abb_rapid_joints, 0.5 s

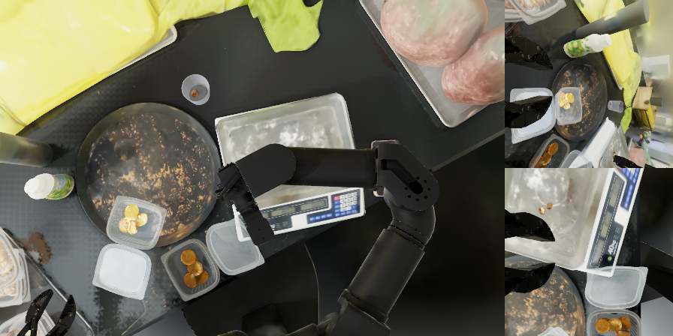R joints -92 -57 93 -120 6 -30 86, 342 -162 174, 0 0 -100, -5 100 0, 36. L joints 36 22 57 -154 17 56 -73, 285 331 217, 62 -53 -57, -65 -76 0, 43. Camera 319 -188 1396, 5 -2 -100, -42 -91 0
T_ROB_R: MoveAbsJ [-92.1,-56.9,92.8,-119.5,5.6,-30.0,85.6], vmax, fine, tool0;
T_ROB_R: g_MoveTo 35.6;
T_ROB_L: MoveAbsJ [35.8,22.2,57.5,-153.6,16.8,55.7,-72.6], vmax, fine, tool0;
T_ROB_L: g_MoveTo 43.4;

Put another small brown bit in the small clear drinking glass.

T_ROB_R: MoveAbsJ [-93.5,-61.3,92.5,-100.2,6.6,-55.5,83.0], vmax, fine, tool0;
T_ROB_R: g_MoveTo 27.9;
T_ROB_L: g_MoveTo 43.6;
